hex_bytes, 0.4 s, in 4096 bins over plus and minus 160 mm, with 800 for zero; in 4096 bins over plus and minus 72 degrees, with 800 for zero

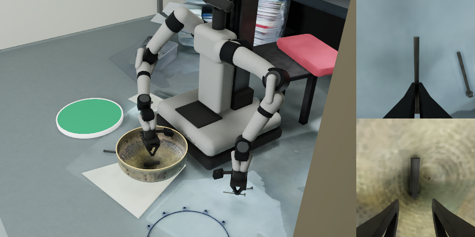R -127 1205 1484, 2 100 -2, 34 -2 -94, 39. L 253 1235 1244, 0 100 1, 20 -1 98, 4. Camera 1300, 0 56 83, 100 0 0

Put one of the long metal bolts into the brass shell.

8A94D43DC8017F57C7890C1C8F74F77F9803B76FFF
